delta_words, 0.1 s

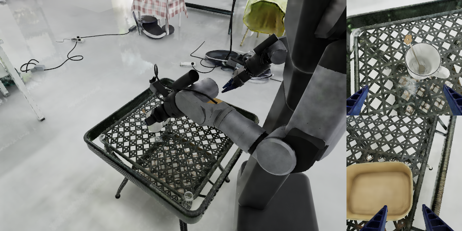R 250 619 842, -68 72 11, 31 15 94, 47. L -66 576 607, -49 70 51, 73 1 68, 103. Camera 734, 0 69 72, 100 0 0

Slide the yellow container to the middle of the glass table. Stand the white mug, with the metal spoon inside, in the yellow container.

R right 4 down 11 away 2 tipnear 1 cw 1 tipright 1 close 2 L right 4 down 7 away 13 cw 2 tipright 1
